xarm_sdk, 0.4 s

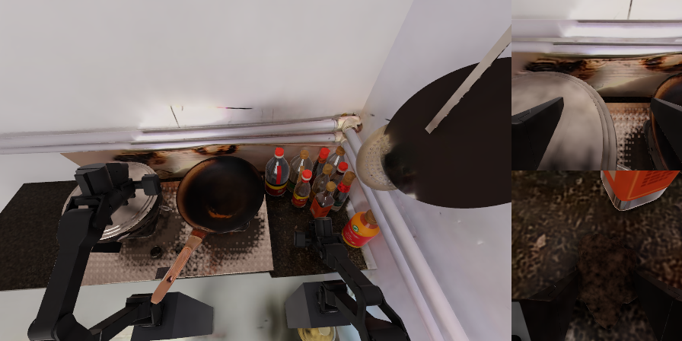R 240 -320 16, 54 -7 -84, -13 -99 0, 50. L 357 307 357, 87 0 -49, 0 -100 0, 86. Camera -60 -62 885, 62 -3 -79, -6 -100 -2
right.set_servo_cartesian([240.4, -320.4, 15.9, 179.9, -32.8, -7.1])
right.set_gripper_position(489)
left.set_servo_cartesian([356.6, 306.8, 357.5, -179.6, -60.7, -0.4])
left.set_gripper_position(850)

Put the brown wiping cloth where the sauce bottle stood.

right.set_servo_cartesian([239.8, -315.2, 26.3, 179.9, -32.9, -6.5])
right.set_gripper_position(441)
left.set_servo_cartesian([356.6, 306.8, 357.4, -179.6, -60.7, -0.4])
